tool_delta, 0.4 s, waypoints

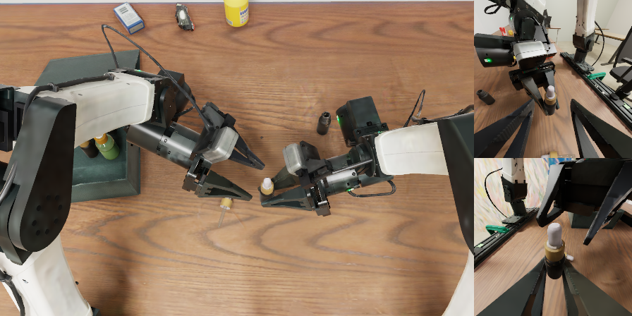R 18 624 238, -95 25 -17, -17 2 98, 22. L -9 575 245, 89 29 -36, -36 -7 -93, 53. Camera 711, -5 90 44, 100 5 0

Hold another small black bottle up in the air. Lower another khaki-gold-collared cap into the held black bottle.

R500500500500500500487 L524514483534468494501
